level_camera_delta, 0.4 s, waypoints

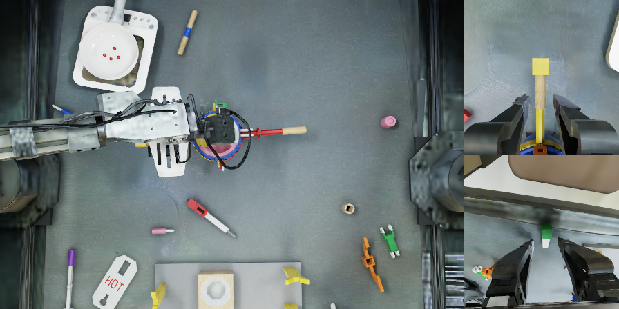R 216 833 -278, -5 97 25, -98 0 -20, 34. L -141 748 81, -27 96 -1, -8 -1 100, 24. Camera 849, 0 100 7, 100 0 0

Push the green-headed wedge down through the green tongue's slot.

R500502502500501500496 L500500500500500500501
